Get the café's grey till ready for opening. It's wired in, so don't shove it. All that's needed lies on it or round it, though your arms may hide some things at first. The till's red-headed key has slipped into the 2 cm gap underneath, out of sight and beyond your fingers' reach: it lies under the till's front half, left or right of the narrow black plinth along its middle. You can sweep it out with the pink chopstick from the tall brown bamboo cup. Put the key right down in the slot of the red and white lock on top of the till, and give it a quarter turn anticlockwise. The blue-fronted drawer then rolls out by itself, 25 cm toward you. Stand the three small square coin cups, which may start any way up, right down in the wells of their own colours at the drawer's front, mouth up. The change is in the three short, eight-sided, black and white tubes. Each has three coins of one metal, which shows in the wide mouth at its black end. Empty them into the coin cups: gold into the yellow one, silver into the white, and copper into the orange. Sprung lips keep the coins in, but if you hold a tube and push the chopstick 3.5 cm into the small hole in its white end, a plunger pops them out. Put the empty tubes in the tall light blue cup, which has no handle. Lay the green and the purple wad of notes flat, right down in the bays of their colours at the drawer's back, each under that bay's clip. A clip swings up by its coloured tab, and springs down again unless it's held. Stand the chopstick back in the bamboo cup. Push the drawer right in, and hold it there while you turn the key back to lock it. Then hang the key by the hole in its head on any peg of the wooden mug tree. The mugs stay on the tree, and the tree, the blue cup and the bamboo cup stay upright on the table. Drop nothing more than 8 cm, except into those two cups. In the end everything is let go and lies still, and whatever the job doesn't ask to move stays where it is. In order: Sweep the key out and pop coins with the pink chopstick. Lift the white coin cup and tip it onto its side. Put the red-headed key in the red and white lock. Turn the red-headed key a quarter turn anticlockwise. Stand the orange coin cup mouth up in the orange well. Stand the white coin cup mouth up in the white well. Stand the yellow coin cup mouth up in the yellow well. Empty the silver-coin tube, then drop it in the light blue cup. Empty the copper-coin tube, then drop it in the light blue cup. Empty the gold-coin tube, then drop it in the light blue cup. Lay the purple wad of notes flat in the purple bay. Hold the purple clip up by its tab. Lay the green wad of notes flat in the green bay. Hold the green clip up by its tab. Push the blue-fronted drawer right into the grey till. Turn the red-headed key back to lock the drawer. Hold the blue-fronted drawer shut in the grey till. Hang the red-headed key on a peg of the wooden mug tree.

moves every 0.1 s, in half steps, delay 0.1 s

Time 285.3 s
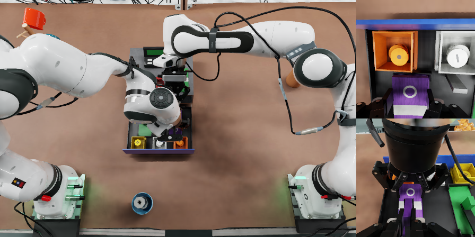C569 R495730348500572430400500500013e599650346 L495749333509599505400509499054e405603315

L498494502
L498494500
L498494500
L498494500
L498494500
L498494500
L498494500
L498494500
L498494500
L496494500
L496496500
L494498500
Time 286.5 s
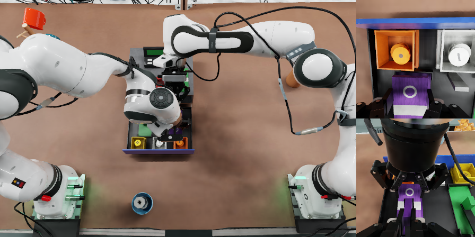C569 R495730348500572430400500500013e599650346 L496748333510599505400510500054e405603314

L494500500
L492502498
L492502498
L492506496
L494508494500498502490
L496506496
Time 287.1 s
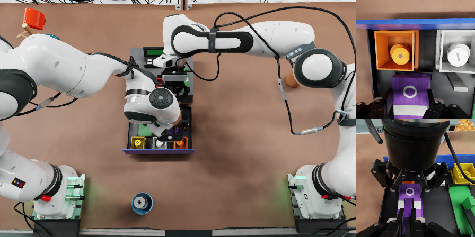C569 R495730348500572431400501500013e599650346 L496748333509599505400509500054e405603314

L498506498
L494508504
L492510510
L490510512
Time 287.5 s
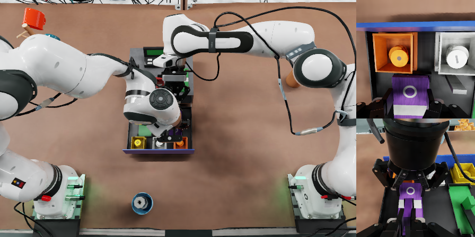C569 R495730349500572431400501500013e599650346 L495748332509599505400509500054e405603314

L492514510
L496520506
L498522504
L502524500
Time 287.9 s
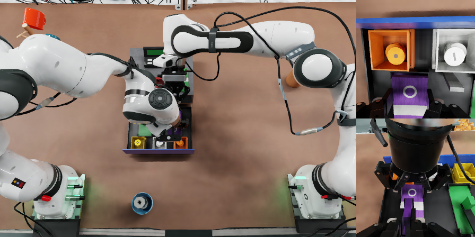C569 R495730349500572431400501500013e599650346 L494749333509599506400509500054e405603314

L502524498
L500524498
L500524498
L500522498
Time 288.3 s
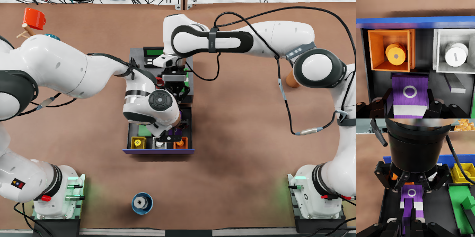C569 R495730349500572430400501500013e599650346 L495749333509599507400509500054e406603314

L500522498
L500522498
L500522498
L500520498
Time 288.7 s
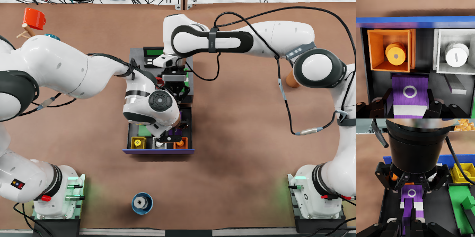C569 R495730349500572430400501500013e599650346 L495750333509599507400509500054e406603314

L500516498
L500510500
L500508500
L500506500
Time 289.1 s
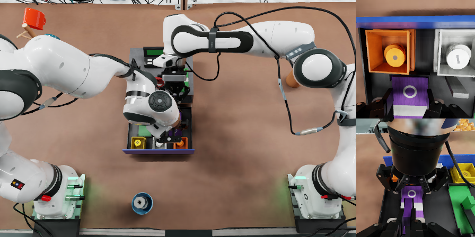C569 R495730349500572430400501500013e599650346 L495751333509599506400509499054e407604315

L500506500
L500506502
L500504502
L500504502498500502514
L500504502498500502514
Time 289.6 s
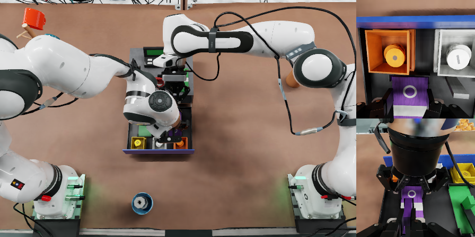C569 R495730349500572430400501500013e599650346 L495751333509599506400509499054e407604315

L500504502498500502514
L502504502500500500509
L508496502
L512490502
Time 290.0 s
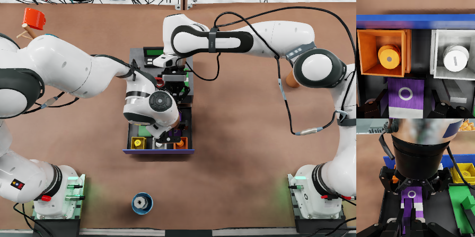C569 R495730349500572430400501500013e599650346 L493753332508600505400508499068e407605316

L510488502
L508488502
L506490500
L504492500
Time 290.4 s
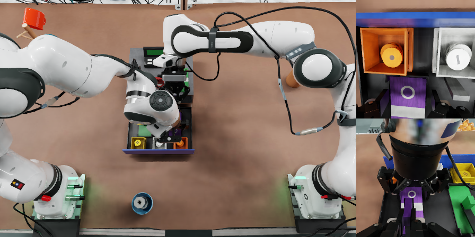C569 R495730349500572430400501500013e599650346 L494753333508600505400508499069e407605316

L502492498
L498464494
L496434490
L492426490
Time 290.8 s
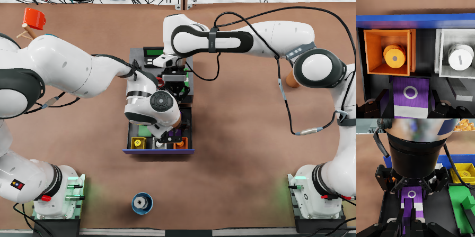C569 R495730349500572430400501500013e599650346 L496752332509599506400509500069e407604315

L464416490502498506500
L434416486504498510500
L416418482504498512500
L394432490508496516500
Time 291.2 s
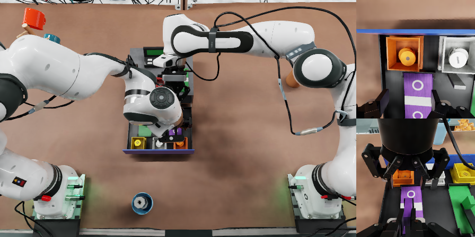C569 R495730349500572430400501500013e599650346 L497741330510599506400510499069e402599309

L378446502512496520500
L372460510514496520500
R500504494510500500490 L370470516514496522500
R500506490520500500490 L370478522516494522500
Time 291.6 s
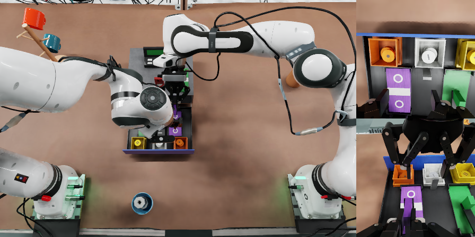C569 R495730348500572430400501500013e599650346 L484734330502599510400502498069e396592296

R500508486530500500490 L374482524516494522500
R500512484540500500490 L378486530514494522500
R500514482544502500490 L380488534514494522500
R500514482544504500490 L384490538514494520500
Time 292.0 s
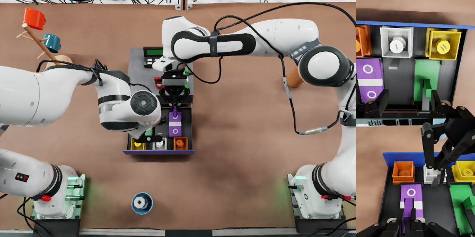C569 R495731347501578437400500498013e601645345 L469732333492598518400492496069e393589285

R500514484544504500490 L386494542514496520500
R500514486544504500490 L386496548514496522500
R500514490544504500490 L386496554516498522500
R500516494546506502490 L388496556516496522500
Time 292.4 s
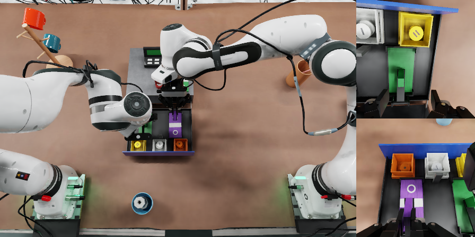C569 R495733343502588452400501498013e604635342 L455733338482596522402483493069e391588280

R500516494544506502490 L388498554516494520500
R500516494544506502490 L390498552516494520500
R500516496544506502490 L392498550516494520500
R500514496542504502490 L398496546516494520500
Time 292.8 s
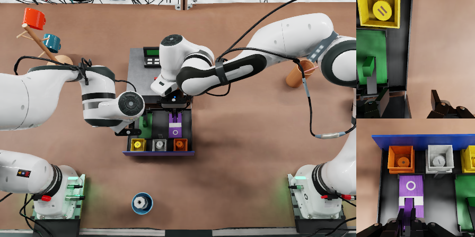C569 R495735341502595468400501498013e605628339 L442734345473592528404475490069e390588280

R500514498538504502490 L408494542514494518500
R500512498534504502490 L418494534514494514500
R500508502526504502490 L438494526510496510500
R500512500536504502490 L454492516508496508500
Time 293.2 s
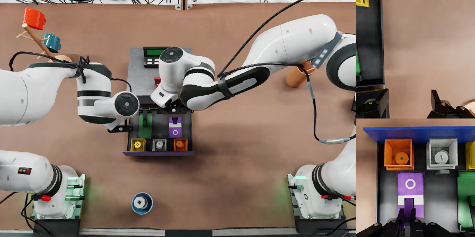C569 R495737340501598482400501498013e604622334 L431734351466588532406468487069e390588280

R500516496546504502490 L466492510506498506500
R500514498540504502490 L474490506504498504500
R500514498542504504490 L476492506
R500514500540502504490 L476492506
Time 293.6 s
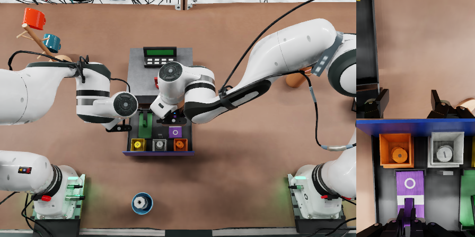C569 R495739339502600497400502499013e601619330 L430735352464587533407467486069e390588281

R500514500540502504490 L476492506
R500514500540502504490 L478492504
R498514502540502504490 L482492504
R498514502540500506490 L490494502
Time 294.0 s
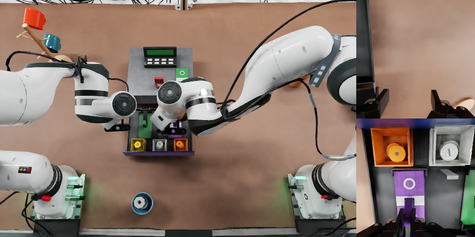C569 R495742338503599514400503500013e598616324 L427734352463587533407466485069e390588279

R498508502530500506490 L496496500
R498502504520500506490
R498498504512500506490 L504502496
R498498504510500506490 L506504496
